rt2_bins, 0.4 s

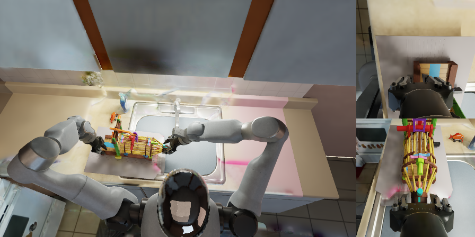R 387 119 93, 1 60 -80, 100 -1 1, 59. L 343 456 91, 0 -16 -99, 100 -1 0, 27. Camera -95 11 1228, 52 3 -85, 6 -100 1

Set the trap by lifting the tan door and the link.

0 127 127 126 128 128 128 95 128 128 128 128 128 128 168
